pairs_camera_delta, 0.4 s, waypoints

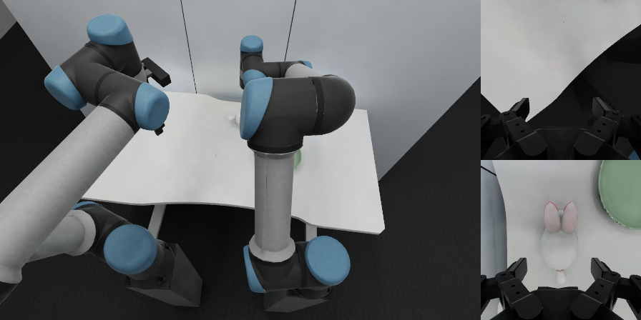R 31 -235 1164, -2 52 86, -1 86 -52, 85. L -257 -106 786, 0 52 86, 70 61 -37, 85. Camera 1006, 1 -52 -85

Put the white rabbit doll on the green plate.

R: position x=-5 y=+49 z=+83 rotation rx=-0.3 ry=+0.2 rz=+0.6 | L: position x=+0 y=+0 z=+0
